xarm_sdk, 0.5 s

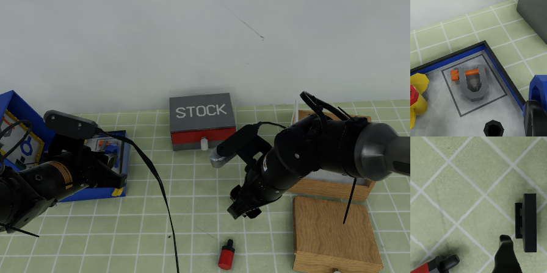R 349 -22 57, 24 23 -94, 67 -74 0, 49. L 412 232 100, 75 -25 -61, -35 -93 -5, 12. Camera 24 42 581, 67 2 -74, -1 -100 -4
right.set_servo_cartesian([349.1, -21.8, 57.5, -179.7, -19.5, 42.1])
right.set_gripper_position(417)
left.set_servo_cartesian([412.1, 231.7, 100.4, -175.2, -52.4, -24.5])
left.set_gripper_position(99)

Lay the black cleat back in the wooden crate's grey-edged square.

right.set_servo_cartesian([350.3, -18.2, 53.9, -180.0, -19.9, 42.7])
right.set_gripper_position(426)
left.set_servo_cartesian([417.4, 261.5, 84.8, -180.6, -50.2, -10.2])
left.set_gripper_position(57)
